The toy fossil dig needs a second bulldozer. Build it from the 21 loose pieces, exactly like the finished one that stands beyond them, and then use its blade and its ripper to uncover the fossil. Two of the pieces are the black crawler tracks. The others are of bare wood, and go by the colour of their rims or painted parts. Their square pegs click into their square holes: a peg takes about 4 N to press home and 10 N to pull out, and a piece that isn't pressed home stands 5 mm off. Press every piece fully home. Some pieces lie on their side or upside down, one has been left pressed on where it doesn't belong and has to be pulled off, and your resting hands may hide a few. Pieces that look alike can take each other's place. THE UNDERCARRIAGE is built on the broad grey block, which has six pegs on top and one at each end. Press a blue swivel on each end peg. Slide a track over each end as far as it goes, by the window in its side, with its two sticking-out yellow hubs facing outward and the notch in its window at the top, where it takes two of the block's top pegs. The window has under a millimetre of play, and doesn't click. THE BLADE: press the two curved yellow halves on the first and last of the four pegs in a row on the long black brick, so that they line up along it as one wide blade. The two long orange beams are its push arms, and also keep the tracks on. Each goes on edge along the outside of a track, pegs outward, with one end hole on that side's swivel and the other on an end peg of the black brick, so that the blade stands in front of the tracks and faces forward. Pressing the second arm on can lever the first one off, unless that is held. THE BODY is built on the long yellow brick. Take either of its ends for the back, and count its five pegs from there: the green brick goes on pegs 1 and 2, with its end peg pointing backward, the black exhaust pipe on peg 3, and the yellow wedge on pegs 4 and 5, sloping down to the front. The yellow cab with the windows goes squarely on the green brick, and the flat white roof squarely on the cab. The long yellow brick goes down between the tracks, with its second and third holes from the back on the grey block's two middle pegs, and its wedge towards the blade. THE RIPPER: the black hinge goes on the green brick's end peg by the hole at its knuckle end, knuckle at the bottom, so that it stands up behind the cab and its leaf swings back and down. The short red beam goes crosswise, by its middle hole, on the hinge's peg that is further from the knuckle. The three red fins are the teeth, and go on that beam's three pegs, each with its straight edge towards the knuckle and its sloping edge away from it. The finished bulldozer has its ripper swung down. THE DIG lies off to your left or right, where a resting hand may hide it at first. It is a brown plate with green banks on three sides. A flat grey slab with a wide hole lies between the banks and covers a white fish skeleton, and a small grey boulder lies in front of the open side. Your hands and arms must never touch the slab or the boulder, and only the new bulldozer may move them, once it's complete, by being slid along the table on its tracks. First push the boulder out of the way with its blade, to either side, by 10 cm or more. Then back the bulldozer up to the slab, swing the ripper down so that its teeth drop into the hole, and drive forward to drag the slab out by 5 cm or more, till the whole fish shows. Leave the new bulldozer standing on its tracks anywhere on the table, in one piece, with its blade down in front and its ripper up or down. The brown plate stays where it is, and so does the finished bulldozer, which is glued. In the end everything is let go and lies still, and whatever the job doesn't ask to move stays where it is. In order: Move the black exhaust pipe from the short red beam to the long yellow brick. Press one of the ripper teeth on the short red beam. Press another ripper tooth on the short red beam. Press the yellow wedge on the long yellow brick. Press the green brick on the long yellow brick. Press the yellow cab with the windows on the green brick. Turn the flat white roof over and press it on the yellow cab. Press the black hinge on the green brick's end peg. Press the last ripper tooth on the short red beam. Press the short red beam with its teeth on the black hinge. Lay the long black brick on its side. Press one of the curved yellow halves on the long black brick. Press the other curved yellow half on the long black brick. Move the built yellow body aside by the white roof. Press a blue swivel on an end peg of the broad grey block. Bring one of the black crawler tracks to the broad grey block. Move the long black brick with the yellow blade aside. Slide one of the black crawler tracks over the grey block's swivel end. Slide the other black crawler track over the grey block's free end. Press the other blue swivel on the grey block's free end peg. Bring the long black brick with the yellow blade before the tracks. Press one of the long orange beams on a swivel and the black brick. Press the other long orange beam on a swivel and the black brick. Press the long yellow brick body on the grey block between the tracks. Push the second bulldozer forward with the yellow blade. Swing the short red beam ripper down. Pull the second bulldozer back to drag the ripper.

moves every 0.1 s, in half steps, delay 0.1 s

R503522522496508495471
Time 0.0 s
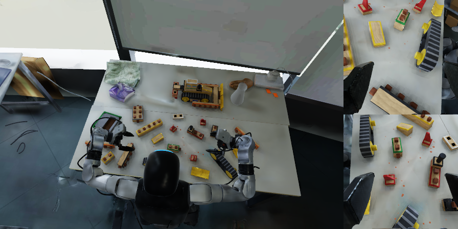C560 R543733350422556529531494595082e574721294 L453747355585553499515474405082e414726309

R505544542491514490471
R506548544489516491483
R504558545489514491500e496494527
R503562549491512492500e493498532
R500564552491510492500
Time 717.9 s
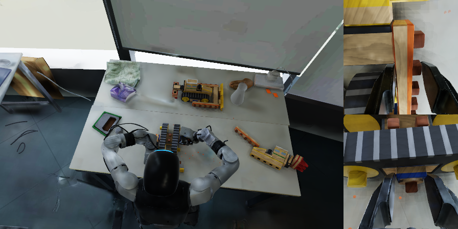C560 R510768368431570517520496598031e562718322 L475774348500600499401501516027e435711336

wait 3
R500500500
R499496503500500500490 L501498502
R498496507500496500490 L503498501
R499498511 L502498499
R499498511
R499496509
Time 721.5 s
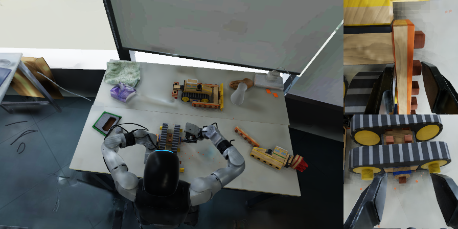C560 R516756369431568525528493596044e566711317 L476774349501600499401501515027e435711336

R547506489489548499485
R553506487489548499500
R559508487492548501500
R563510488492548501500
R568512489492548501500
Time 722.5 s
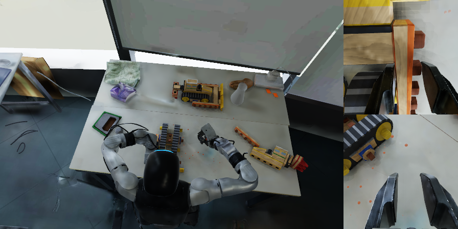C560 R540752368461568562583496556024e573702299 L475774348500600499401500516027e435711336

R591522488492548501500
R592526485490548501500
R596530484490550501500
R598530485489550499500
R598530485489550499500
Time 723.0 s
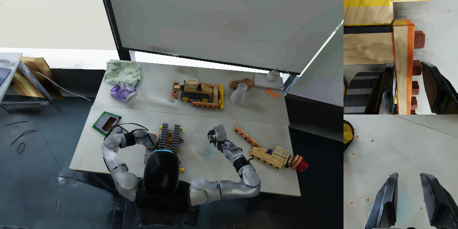C560 R556753368481567572596499527024e574700294 L475774349500600499401500516027e435711336

R602532484489550499500
R601534482489552499500
R599534483489552499500
R595534482489552499500
R591538481489550499500
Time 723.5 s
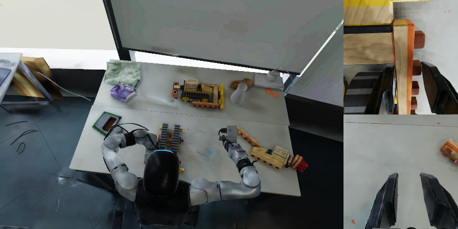C560 R573755368505568573600501493024e574700293 L475774349500600499401500516027e435711336

R588540480489550499500
R580526489493550498500
R571502506501548497500
R565494506501544496500
R554508493494532496500
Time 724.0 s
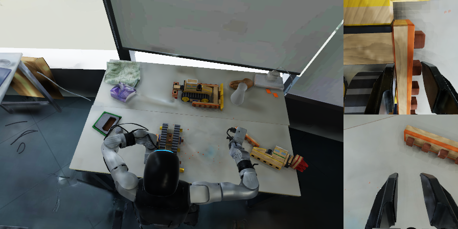C560 R587761368528570566591502459024e575710294 L475774349500600499401500516027e435711336

R547520483491530497500
R543524482491528497500
R535524485491528499500
R532522483491522497500e494534506
R526524483489522497500e492538509
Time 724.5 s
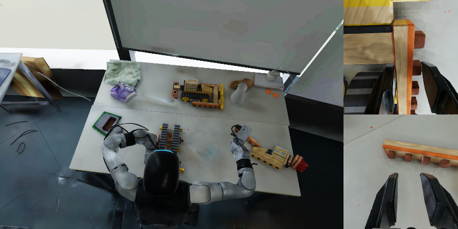C560 R594762370540570559581504441024e574716297 L475774349500600499401500516027e435711336

R531522484488524495500
R532522483488526495500
R528524483490522495500
R521522481490514495500e493524504
R517518480490506495500e496518499
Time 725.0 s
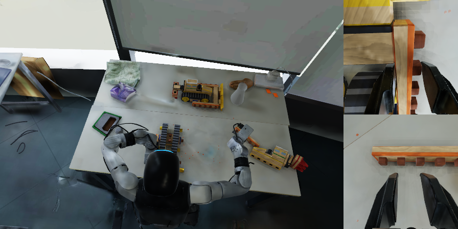C560 R597764370548571551570504429024e572722300 L475774349500600499401500516027e435711336

R513514481490502495500
R514514479489500493500
R510518480490500495500
R508518480490500495500
R507518483490500495500
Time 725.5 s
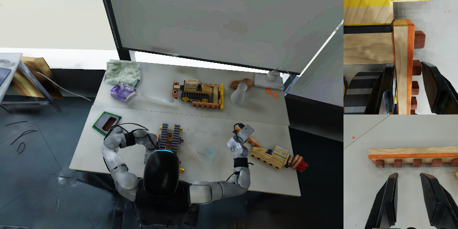C560 R598763370550571550568504427024e572724301 L475774349500600499401500516027e435711336

R507518483490498495500
R507518483491498497500
R507516483491498497500
R509516482490500495500
R508516480490500495500
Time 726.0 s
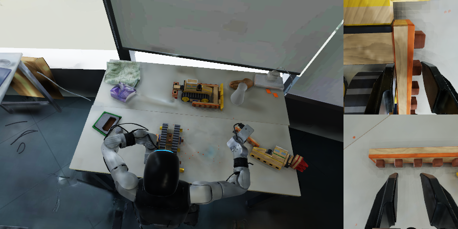C560 R598764370550571550568504427024e572725301 L475774349500600499401500516027e435711336

R508516480490500495500
R507516483491500497500
R507516483491500497500
R507516483491498497500
R520528477486500494500
R534540470480500492500
R533540471480500492500
R524542477483498493500
R519540488486498494500e489522512
R522540491488498495500e487522517
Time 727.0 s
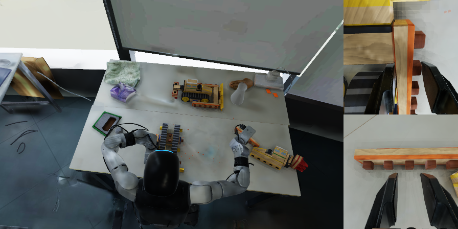C560 R601767369551572547568500427024e571725302 L475774349500600499401500516027e435711336

R524538488488500495500
R529528486487500494500
R516528484488498495500
R515530481486498496500
R512532484486498496500
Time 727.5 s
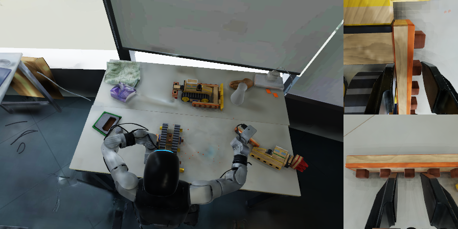C560 R604770372551572547568500427024e569727306 L475774349500600499401500516027e435711336

R514532485486500496500
R513532483488498495500
R513530481488498495500
R511526482488498495500
R507522481488498495500
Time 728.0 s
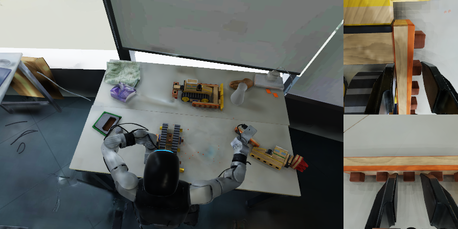C560 R606772372551572547568500427024e568727308 L475774349500600499401500516027e435711336

R506520479488498495476
R506518479488498495476
R504520480488498495487
R504518480488498495487
R504518480488498495487
R504518480488498495490
R504520480488498495490
R505520482488498495490
R505518482488498495490
R504520480488498495490
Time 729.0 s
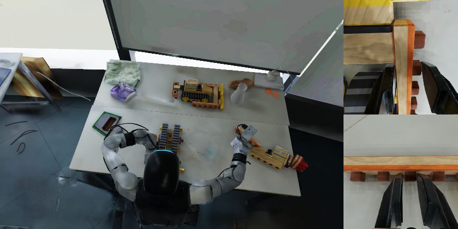C560 R606773373551572547568500426013e568727309 L475774349500600499401500516027e435711336

R504520480488498495490
R504518480488496495490
R504518480488496495490
R504518480488496495490
R506518479488498495490
R506518479488498495490
R504518480489498497490
R502518480489498497490
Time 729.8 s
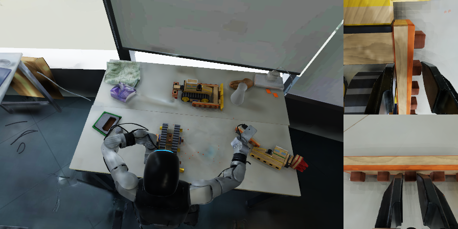C560 R606773373552572547568499427013e568727309 L475774349500600499401500516027e435711336

R502518480489498497490
R503518482489498497490
R503518482489498497490
R502518480489498497490
R502518480491500499490
R502518480491500499490
R503518482489500499490
R503518482489500499490
R503520482489500499490
R503520482491500499490
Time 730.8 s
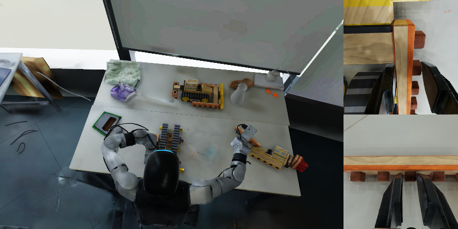C560 R606773373552572547568499427013e568727309 L475774349500600499401500516027e435711336

R503520482491500499490
R496506489491500497490
R490494495491500497490
R484484501491498499490
R482476510494498500490
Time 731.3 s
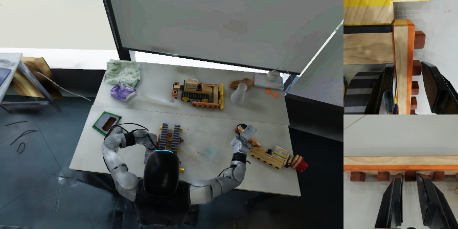C560 R605772373553572545568496427013e568727309 L475774349500600499401500516027e435711336

R483478507494482500490
R484484501494466500490
R475490495494456500490
R468496491492452501490
R460500488492452501490
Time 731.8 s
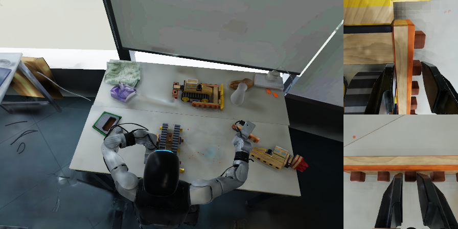C560 R601765376542572554580498440013e570723307 L475774349500600499401500516027e435711336

R460500486491452499490
R452504482492452501490
R449502479494452500490
R443504474494454500490
R441504475496454499490
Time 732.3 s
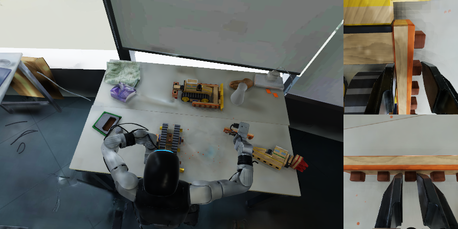C560 R591763373520574564596498473013e573718301 L475774349500600499401500516027e435711336

R437502474496454499490
R436502472496454499490
R434504471496454499490
R431508470496454501490
R431510468498454501490
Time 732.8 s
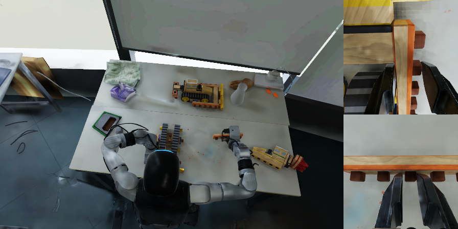C560 R576763369495575566600499508013e575714295 L475774349500600499401500516027e435711336

R430510466498454501490
R430510466497454499490
R430510466496454499490
R431514463496454499490
R435518460496456499490
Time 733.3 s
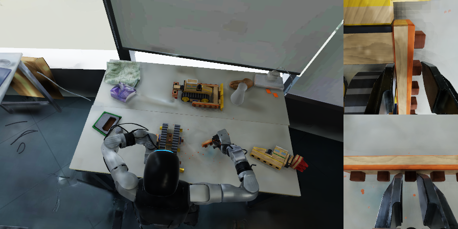C560 R558763363471574561591501542013e575712292 L475774349500600499401500516027e435711336

R435520462495456497490
R436520464495456497490
R438524463496456499490
R440526463494454500490
R445526465494454500490
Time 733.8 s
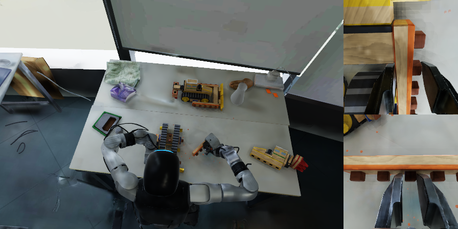C560 R543765357451574547571502571013e575713293 L475774349500600499401500516027e435711336

R447526467495454497490
R454528467493456498490
R459528471493460498490
R474526479493472498490
R486526482495476497490
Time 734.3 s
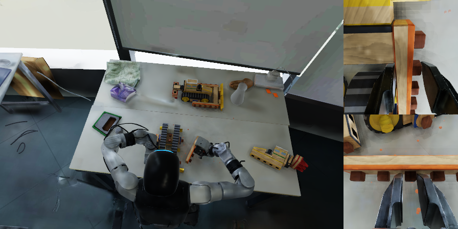C560 R530767352437573528543502590013e574718298 L475774349500600499401500516027e435711336

R486522483495478497490
R487520485495478497490
R492520488495482497490
R494522489493482498490
R493520490494482500490
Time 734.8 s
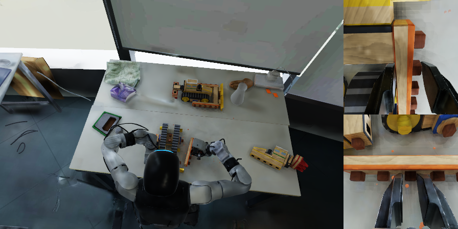C560 R525769350433573516526503597013e572721301 L475774349500600499401500516027e435711336

R493520490496480499490
R494520489495480497490
R499518492495488497490
R503514495495496497490
R506512494
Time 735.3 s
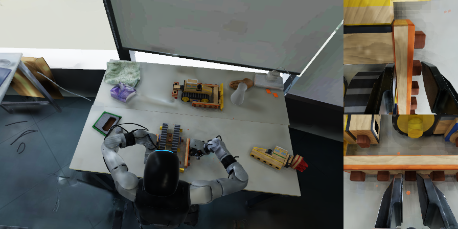C560 R523771350432573506512503599013e571724305 L475774349500600499401500516027e435711336

R504510494
R504510494
R504510494
R504510494
R503508495
R503508495
R503508495
R503508495
R503508495
R503506497
R502504499
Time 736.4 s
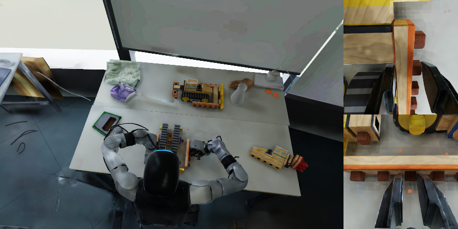C560 R523772349432573505512504599013e571724305 L475774349500600499401500516027e435711336

R501504497
R501504497
R501504497
R501504497
R501504497
R501504497
R501504497
R501504497
hold
R496494506499500503490
R489486512499502504490
R483486512
R480488509
R483488506
R485490505503496503490
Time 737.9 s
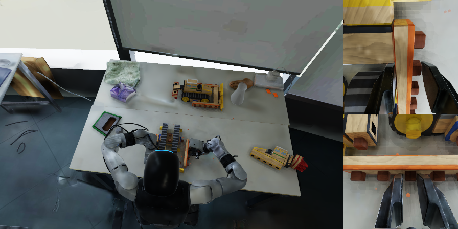C560 R522771350432573506514506599013e570725306 L475774349500600499401500516027e435711336

R487490504503496503490
R489490504503496503490
R495490504
R495490504
R496490506
R496490506
R495490504
R495490504
R496490506
R494490506
R496490506
R495490504
R496490506
R496490506
R494482508508498504490
R494472508510498505490
R490472509510498505490
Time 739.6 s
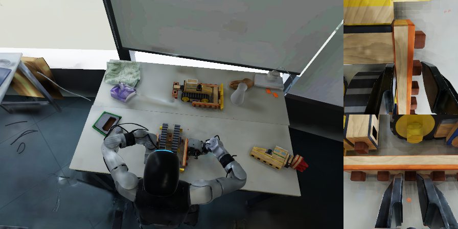C560 R521771350432573505513506599013e570725306 L475774349500600499401500516027e435711336

R486476509508498506490
R486482509506498504490
R490484507505498503490
R492484507505498503490
R492484507506498504490
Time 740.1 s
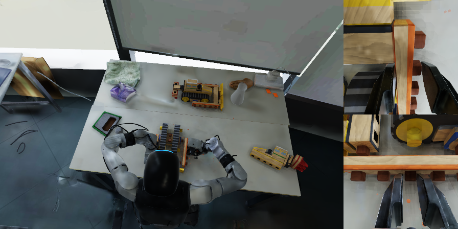C560 R520770350431572506514505599013e570724306 L475774349500600499401500516027e435711336

R492484509506498504490
R494484508506498504490
R494486508507498502490
R494486508507498502490
R494486508505498503490
R494486506505498503490
R494486508505498503490
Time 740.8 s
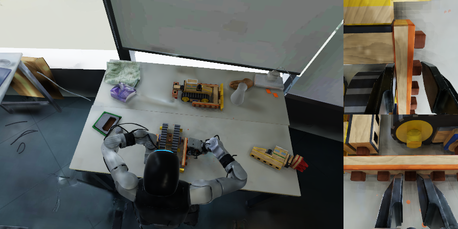C560 R520770350431572506514505599013e570724306 L475774349500600499401500516027e435711336

R494486508505498503490
R494486506505498503490
R494486506505498503490
R494486506505498503490
R492482509505496496490
R491480511505494488490
R492484509502494480490
R494492502499496477490
R493496498498498486490
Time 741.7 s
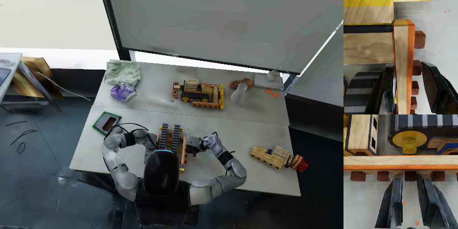C560 R519767352436577506512502599013e569722309 L475774349500600499401500516027e435711336

R493498498500498494490
R489496497 L502500499499502498490
R487492498505496503490
R486490502503494503490 L504500499
R489490510504494505490 L504500499
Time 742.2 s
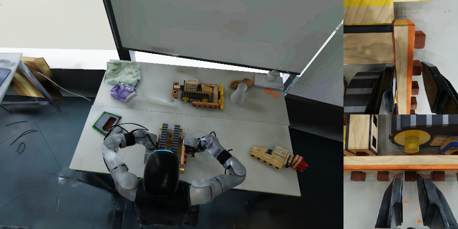C560 R518768351441581505513503599013e569721310 L475774349500600499401501516027e435711336

R489492504504494505490 L504500499
R486494496506494504490 L504500499
R485494500506494504490 L504500499
R487494506503494503490 L504500499
R487494504504494505490 L506500498
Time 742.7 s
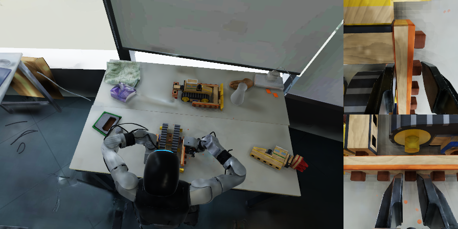C560 R518768351441580505513503599013e569722310 L475774349500600499401500516027e435711336

R486496496504494505490 L506500498
R485494500506494504490 L506500498
R485494507504494505490 L506500498
R485494505506494511490 L506500498
R483494499506494517490 L506500498
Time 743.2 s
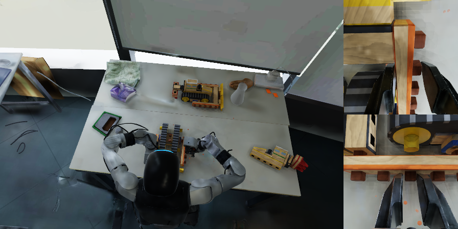C560 R518769352440580505513504599013e569722310 L475774349500600499401500516027e435711336

R481490500507492523490 L506500498
R480486504507492527490 L506500498
R478484503506492525490 L506500498499502496490
R475482500508492525490 L506500498
R473480500506492517490 L506498498
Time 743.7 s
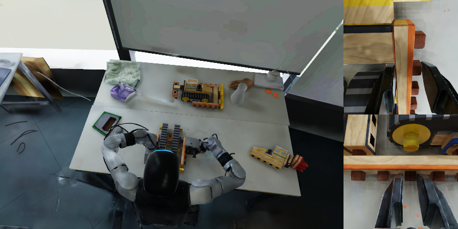C560 R518770351432573506513504599013e569725308 L475774349500600499401500516027e435711336

R472476503506492511490 L508498498
R472476503504492507490 L507500496
R471478501505492509490 L507500496
R470478499506492511490 L507498496
R471478501506492511490 L507498496
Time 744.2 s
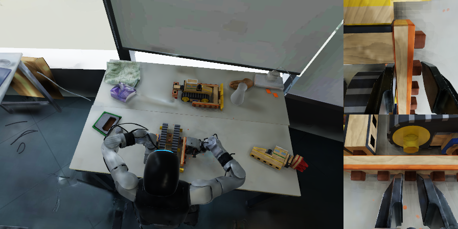C560 R518770352431573506513504599013e569725308 L475774349500600499401500516027e435711336

R473478500506492511490 L507498496
R473478500506492511490 L509500495
R473478500507492510490 L509500495
R473478500507492510490 L509500495
R473478500506492511490 L509498495
R473478500506492511490 L510498497
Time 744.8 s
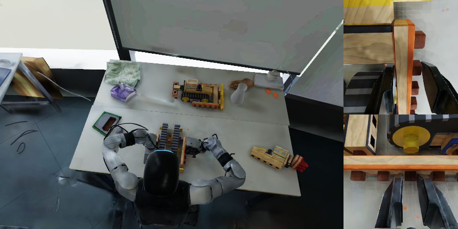C560 R518770352432573506513504599013e569725308 L475774349500600499401500516027e435711336

R473478500506492511490 L510498497
R473478500506492511490 L509498495
R473478500506490511490 L509498495
R473478500506490511490 L510498497
R473478500506492511490 L509498495
R479480500507492510490 L508498498
R486480502510494511490 L506498498
R484478501510494511490 L506498498
R484474501509494510490 L506498498
R482478504507494508490 L506498498
R482484502507494508490 L506498498
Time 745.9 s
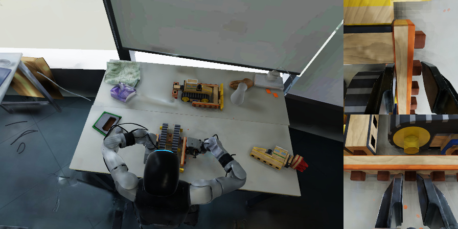C560 R518770351431572507513503599013e569725307 L475774349501600499401501516027e435711336

R480488502507494508490 L504498499
R480490502507494508490 L504498499
R480486502506494506490 L504498499
R482482502506492506490 L506498498
R481480500504492507490 L506498498
R481476500506492506490 L506498498
R479480500506492506490 L506498498
